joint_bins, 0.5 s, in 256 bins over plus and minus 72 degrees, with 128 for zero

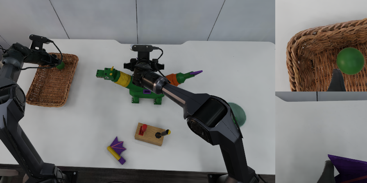R joints 44 129 -101 -55 45 79, 488 -10 154, 72 -5 -69, -5 -100 1, 63. L joints 20 128 -99 -25 41 50, 531 431 122, 50 -10 -86, -24 -97 -2, 54. Camera -3 -1 855, 44 3 -90, 1 -100 -3

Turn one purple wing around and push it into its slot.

127 129 121 134 131 120 58 128 128 128 128 128 128 140
